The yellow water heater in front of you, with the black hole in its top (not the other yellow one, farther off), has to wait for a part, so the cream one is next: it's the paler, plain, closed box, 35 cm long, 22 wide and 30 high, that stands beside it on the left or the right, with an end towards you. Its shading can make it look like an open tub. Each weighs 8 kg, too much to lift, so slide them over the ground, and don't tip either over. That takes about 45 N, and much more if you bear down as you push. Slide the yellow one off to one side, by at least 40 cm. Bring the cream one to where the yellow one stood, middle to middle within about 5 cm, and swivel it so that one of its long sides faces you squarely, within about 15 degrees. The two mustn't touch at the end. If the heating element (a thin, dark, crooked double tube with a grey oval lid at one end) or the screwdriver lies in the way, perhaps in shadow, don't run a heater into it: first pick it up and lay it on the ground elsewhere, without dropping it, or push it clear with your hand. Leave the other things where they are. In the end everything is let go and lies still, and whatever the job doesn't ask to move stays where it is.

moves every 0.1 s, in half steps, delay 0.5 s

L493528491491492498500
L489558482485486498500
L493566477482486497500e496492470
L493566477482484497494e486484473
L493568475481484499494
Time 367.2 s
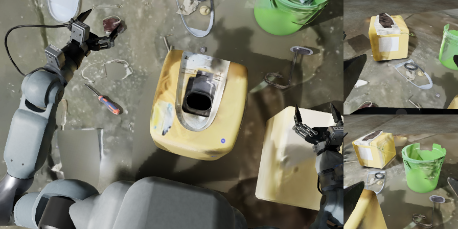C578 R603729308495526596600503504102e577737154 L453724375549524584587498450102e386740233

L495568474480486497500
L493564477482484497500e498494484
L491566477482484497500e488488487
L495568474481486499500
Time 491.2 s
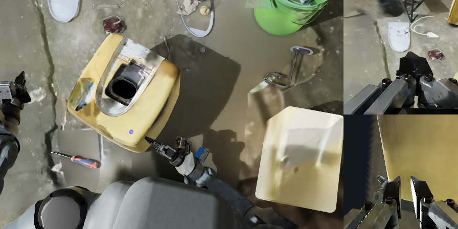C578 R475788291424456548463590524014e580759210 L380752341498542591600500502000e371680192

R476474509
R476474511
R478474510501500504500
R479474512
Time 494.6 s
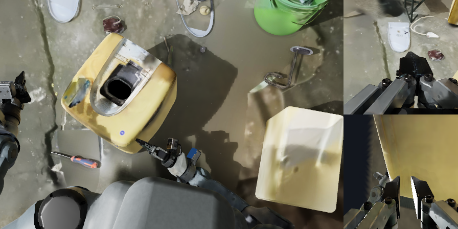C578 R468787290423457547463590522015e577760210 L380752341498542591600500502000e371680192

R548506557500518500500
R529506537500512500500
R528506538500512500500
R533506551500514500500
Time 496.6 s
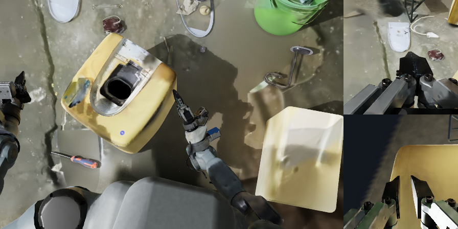C578 R503788335458453578478588541015e567762219 L380752341498542591600500502000e371680192

R499504511499502498500
R490504503
R485504500
R485504498498496499500
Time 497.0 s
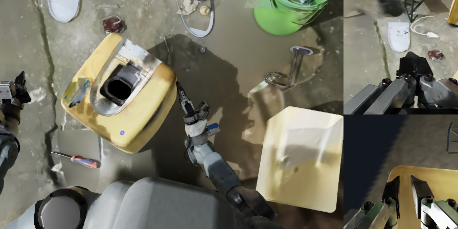C578 R506788343465453581480588543015e563762223 L380752341498542591600500502000e371680192

R485502498e509496510
R486502496e510496512
R486502496
R493502496
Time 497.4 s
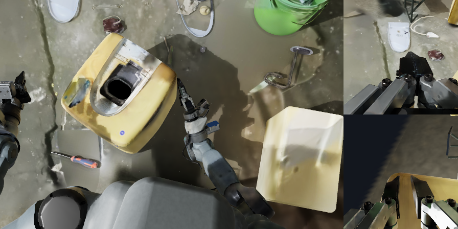C578 R506787346467453582482588543015e562762225 L380752341498542591600500502000e371680192

hold
hold
R499504498
R499504498
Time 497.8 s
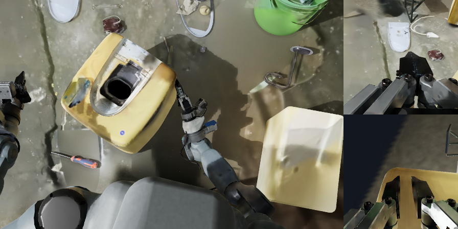C578 R503787346465454582481589542015e562762226 L380752341498542591600500502000e371680192

hold
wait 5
R494490500502494501500
R485480500504488501500
R484480502504490501500
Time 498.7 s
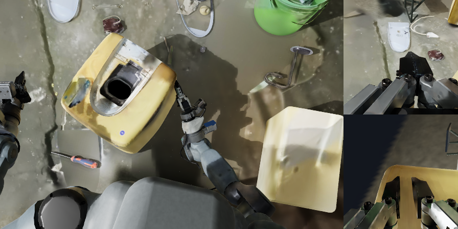C578 R503788345465454581481589542015e563762227 L380752341498542591600500502000e371680192

R482482501504494501500
R479482500
R475482501
R473480501502494501500
R472480504502494501500
R471480506502494501500
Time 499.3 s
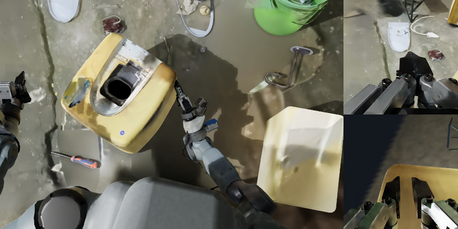C578 R502787345462453580479588542015e564761228 L380752341498542591600500502000e371680192

R469478509503492503500e499494525
R468478513503490503500e498494530
R467478516504490499500
R465478516504492499500
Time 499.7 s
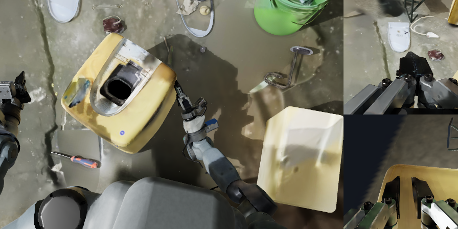C578 R502787345462453580480588542015e564761228 L380752341498542591600500502000e371680192

R463478517504490501500
R462478519502490501500
R459478522502490501500
R500500500500500500500
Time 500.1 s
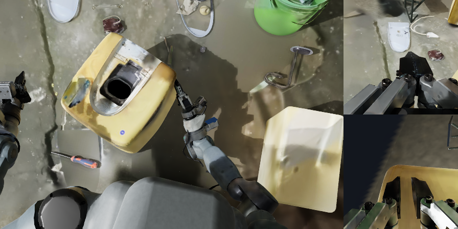C578 R502787346461453579478588542014e565760230 L380752341498542591600500502000e371680192

R500500500500500500500
R499498488
R499500490
R500500492
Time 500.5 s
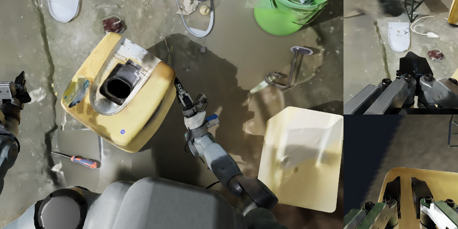C578 R502786348459453578478588542014e564760232 L380752341498542591600500502000e371680192

hold
hold
hold
hold
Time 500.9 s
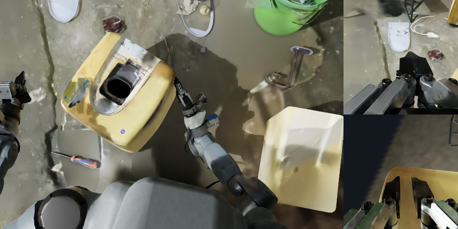C578 R502786348459452578477588542015e564760233 L380752341498542591600500502000e371680192

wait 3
R500506494498506499500
R500514485497514497500
R484502488500508500500
R468486499501500504500
R469478507503496503500
R466476506503494503500
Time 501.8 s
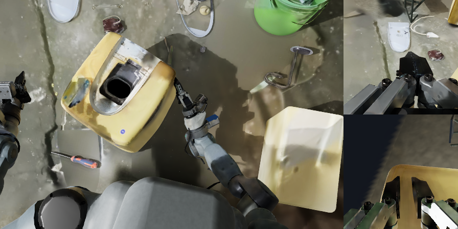C578 R502786347459452577477588542015e565760232 L380752341498542591600500502000e371680192

R464474506503494503500
R462472505503494503500
R460472505505494503500
R459470503505492503500
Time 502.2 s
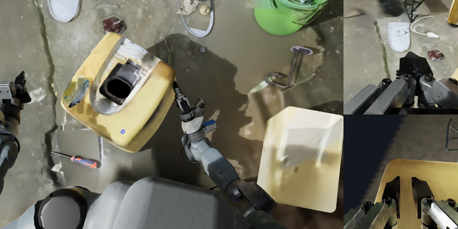C578 R501788345462454580481589542015e563761229 L380752341498542591600500502000e371680192

R457470504505492503500
R456470506505490503500
R455468509505490503500e495494526
R455468509505490503500
R455470509505488503500
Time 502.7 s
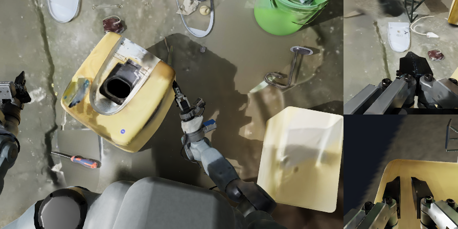C578 R501788345463454580481589542014e563761229 L380752341498542591600500502000e371680192

R500500500500500500500
R500500500500500500500
R499496490
R500498492
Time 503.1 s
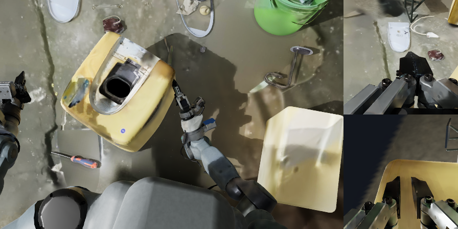C578 R501788346462454580480589542014e564761230 L380752341498542591600500502000e371680192

R498500494e501500498
hold
hold
hold
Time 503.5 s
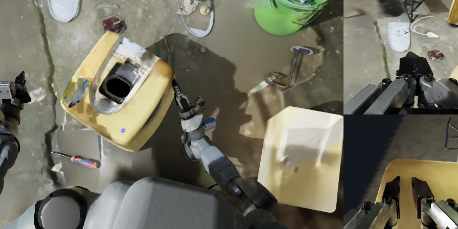C578 R500787347461454580480589542015e564760231 L380752341498542591600500502000e371680192

hold
R504502505500504500500
R509504510500506500500
R490494509501502502500
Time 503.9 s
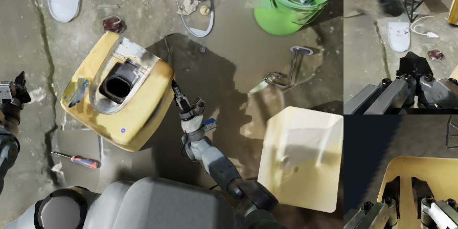C578 R500787346461454580480589542015e565760231 L380752341498542591600500502000e371680192

R473484508503496503500
R471482506503496503500
R466480506502494501500
R464478504502494501500
R464476504502494501500
R462474505503492503500
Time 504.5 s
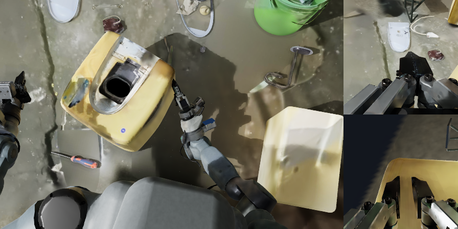C578 R500788346463453580480588542015e563760231 L380752341498542591600500502000e371680192

R459472503505492503500
R457472504505492503500
R456472506505492503500
R455472509505490503500
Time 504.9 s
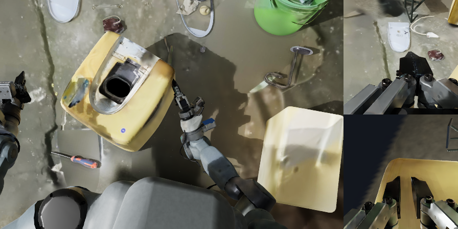C578 R500788346463453580480588542014e563760231 L380752341498542591600500502000e371680192

R455472511505488503500
R453472511503488503500
R500500500500500500500
R500500500500500500500
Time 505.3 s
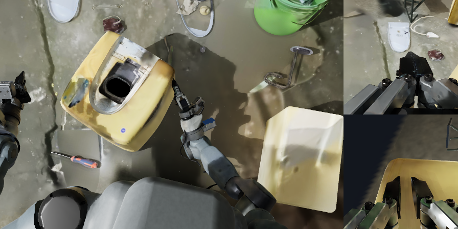C578 R500788347462453580480588542014e563760232 L380752341498542591600500502000e371680192

R499498488
R500498492
R499502496e503500497
hold
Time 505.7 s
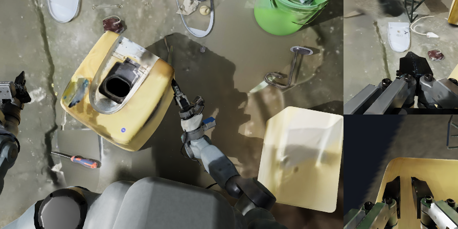C578 R500788347461453579479588542014e563760232 L380752341498542591600500502000e371680192

hold
hold
hold
hold
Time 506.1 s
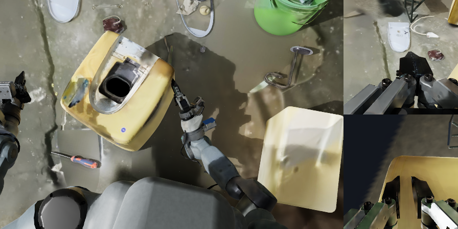C578 R500787346461453579478588542015e564760231 L380752341498542591600500502000e371680192

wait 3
R504502507499502498500
R510504514499506498500
R491494513500502500500
R469484507502496501500
R468482503502494501500
R463478502502494501500
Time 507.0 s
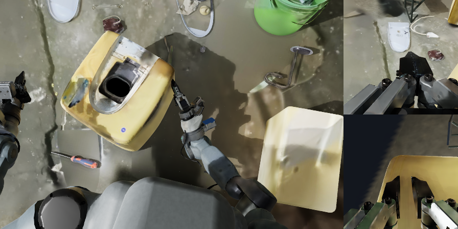C578 R500787346461453579479588542015e564760232 L380752341498542591600500502000e371680192

R461476501502494501500
R458474498504492501500
R458476498504492501500
R456474498505490503500
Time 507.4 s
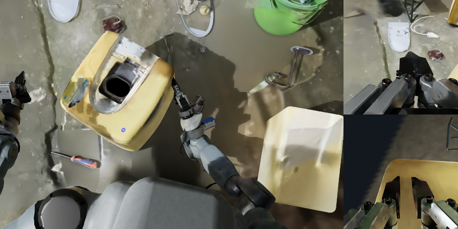C578 R500788348462453580480588542015e563760233 L380752341498542591600500502000e371680192

R454474499505490503500
R452472501503490503500
R453472503502490501500
R451472504502490501500
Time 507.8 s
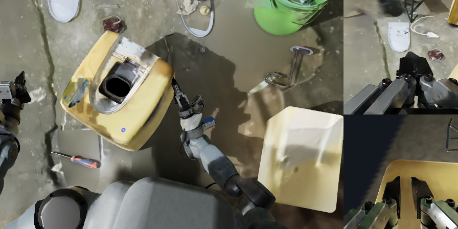C578 R500787348462453580480588542014e563760233 L380752341498542591600500502000e371680192

R452472501502488501500
R452472501502488501500
R451472504504488501500
R451472504504488501500
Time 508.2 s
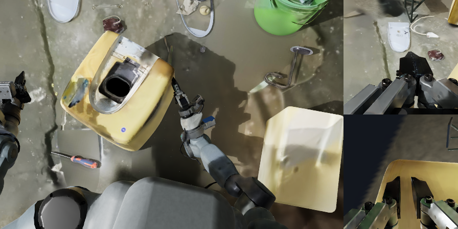C578 R500787349462454580480589542014e563760233 L380752341498542591600500502000e371680192

R449472504502488501500
R448472507502488501500
R448472507502486501500e499492525
R500500500500500500500
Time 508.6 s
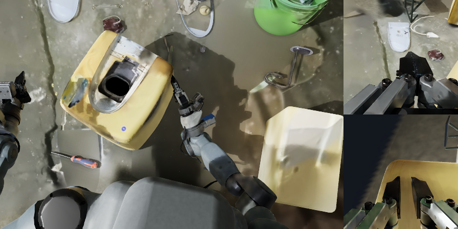C578 R499787350460455580480589540014e564760234 L380752341498542591600500502000e371680192

R500500500500500500500
R499498490
R501500489
R500500492
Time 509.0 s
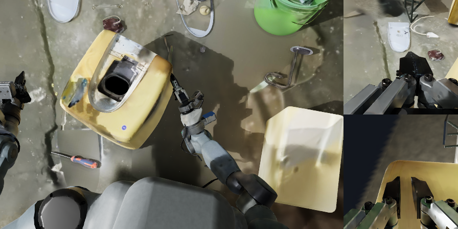C578 R498787352459456580479590539014e564759235 L380752341498542591600500502000e371680192

R501502496
R499502496
R499504496
R501504496
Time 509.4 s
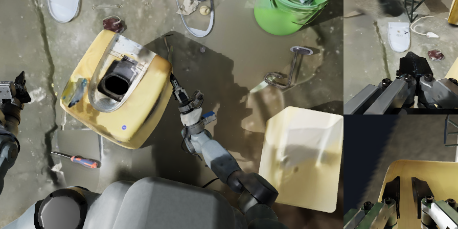C578 R498787352458456579479590539015e565759236 L380752341498542591600500502000e371680192

R505504505502500499500
R510504514504500501500
R489492513506498500500
R469482509504496501500
R469482501502494501500
R465478500504494501500
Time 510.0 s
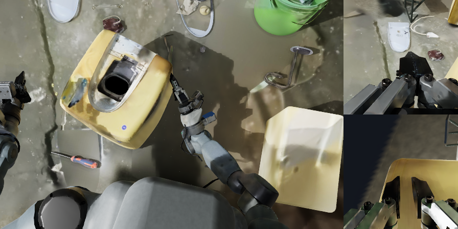C578 R498786351459455579478589539015e565759236 L380752341498542591600500502000e371680192

R463476500504494501500
R460474499505492503500
R458472499505492503500
R456472498505492503500
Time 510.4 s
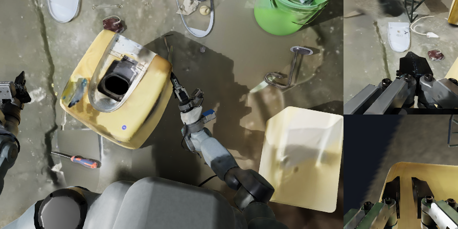C578 R498786353459453578478588541015e562758239 L380752341498542591600500502000e371680192

R452470501503492503500
R451470504503490503500
R451470504502490501500
R500500500500500500500
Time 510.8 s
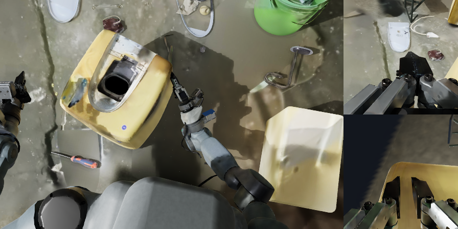C578 R498786353458453578478588542015e562758239 L380752341498542591600500502000e371680192

R500500500
R499498490
R499500490
R498502492e503500497
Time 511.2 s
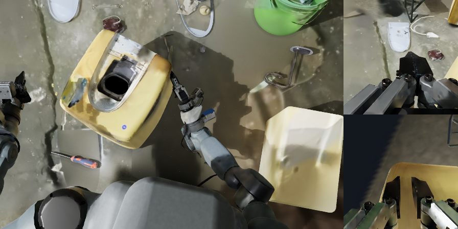C578 R498786353458453578478588541015e562758239 L380752341498542591600500502000e371680192

R499502496
hold
hold
hold
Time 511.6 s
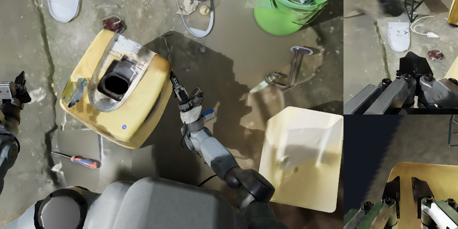C578 R498785353459453578477588542015e563758239 L380752341498542591600500502000e371680192

R503508503495498497500
R509516508490498495500
R489498505495496497500
R467476501502494501500
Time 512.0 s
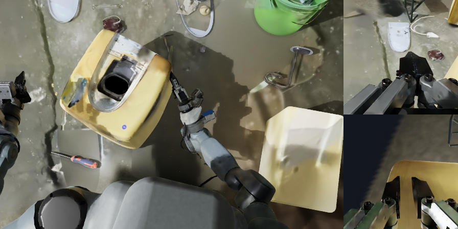C578 R498785353459453578477588541015e563758238 L380752341498542591600500502000e371680192

R465474500505494503500
R463472500505494503500
R460470499505492503500
R458468499505492505500
R456466498505492505500
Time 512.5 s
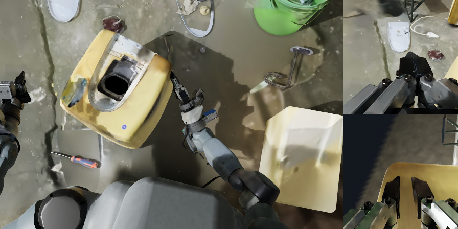C578 R498787354457457579479590537015e566758238 L380752341498542591600500502000e371680192

R454466499505492505500
R452464499505492505500
R450464500505490505500
R451464502505490505500
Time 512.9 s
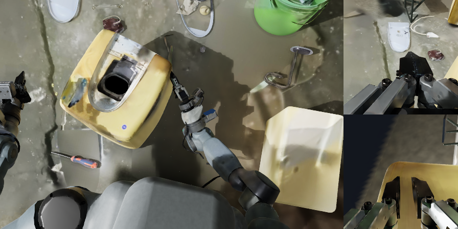C578 R498787354456457579479590538015e566758238 L380752341498542591600500502000e371680192

R449464502503490503500
R449464502503490503500
R500500500500500500500
R500500500
R499498490
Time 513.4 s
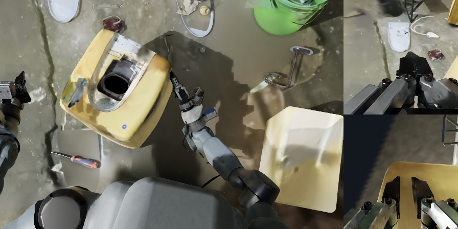C578 R498787354456457579479590537015e566758238 L380752341498542591600500502000e371680192

R499500490
R500502494e505500496
hold
hold
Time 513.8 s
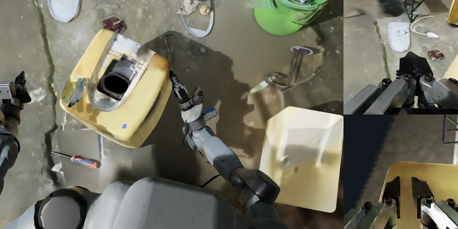C578 R497786355455457579479590537015e566758239 L380752341498542591600500502000e371680192

hold
hold
R504510501498506501500
R507518504498512499500
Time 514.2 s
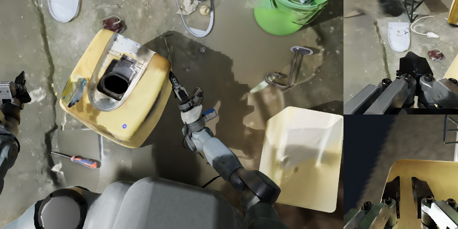C578 R497786353456457579479590538015e567758238 L380752341498542591600500502000e371680192

R486504502498512501500
R469486501499508502500
R468478499499508504500
R466476499501506504500
R464474498502506506500
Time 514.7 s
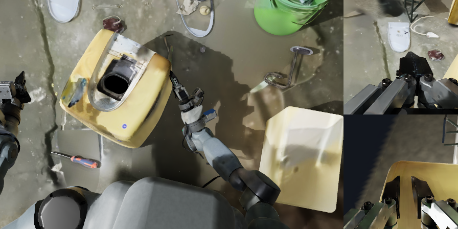C578 R498787354458457580481590538015e566758238 L380752341498542591600500502000e371680192

R460472499502508506500
R458470499502508506500
R456468498502506506500e482502503
R456466500501504504500e483500507
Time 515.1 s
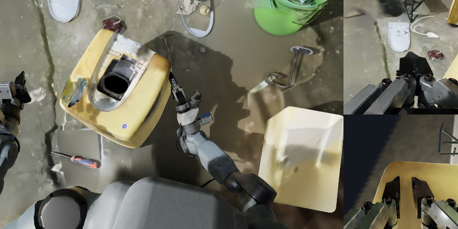C578 R497788354465459584485591538015e563759236 L380752341498542591600500502000e371680192

R452466501503504503500
R452466501
R453466503502496506500
R500500500500500500500
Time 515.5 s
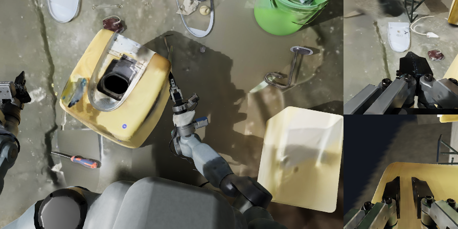C578 R497788354473460588489592538015e561760234 L380752341498542591600500502000e371680192

R500500500
R498498492
R498498492
R498498494
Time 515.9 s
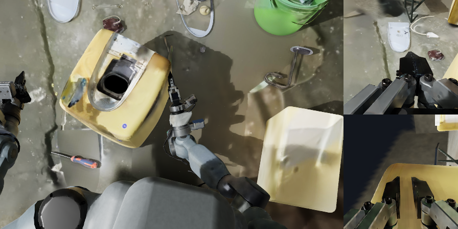C578 R497787355479462590492592537015e559760233 L380752341498542591600500502000e371680192

hold
hold
hold
R505502503498506501485
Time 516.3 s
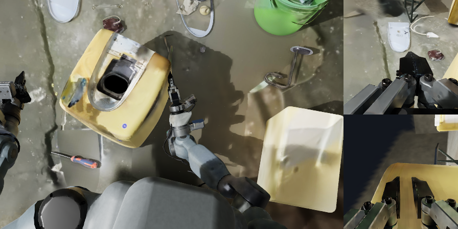C578 R497787354479462590492592537015e559760233 L380752341498542591600500502000e371680192

R509504508496514499485
R486490508497510503492
R462474505502502506500
R465474502
R461472501505494503500
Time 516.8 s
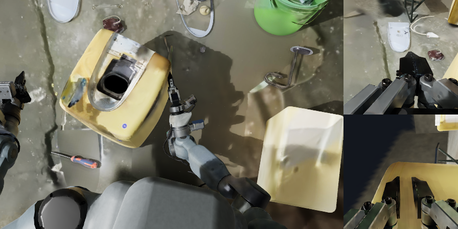C578 R497787354479462590492592537012e559761233 L380752341498542591600500502000e371680192

R459470501505492505500
R456466500505492505500
R454466501505492505500
R452464501505492505500e495494520
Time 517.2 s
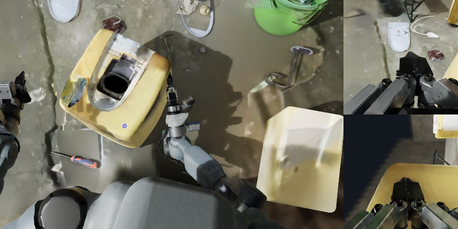C578 R497787355485463592495593536000e557761232 L380752341498542591600500502000e371680192

R452464499505490505500e495494520
R450462500507490504500
R451462497507490504500
R449462498507490504500
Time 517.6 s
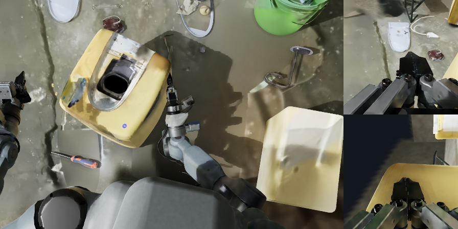C578 R497787355486463592495593536000e557761232 L380752341498542591600500502000e371680192

R449462498507488504500
R448462500507488504500
R500500500500500500500
R500500500
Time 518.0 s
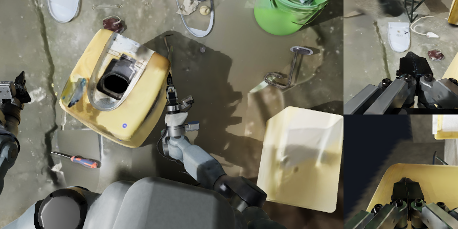C578 R497787355486464592494593536000e557761234 L380752341498542591600500502000e371680192

R500496492
R500496492
R498498494
hold
hold
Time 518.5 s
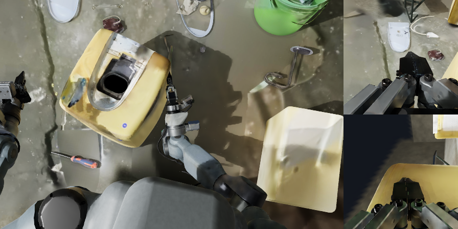C578 R497787356486464592494593536000e557761234 L380752341498542591600500502000e371680192

hold
R504508507504492501515
R508514512507486502515
R489500512509484502513
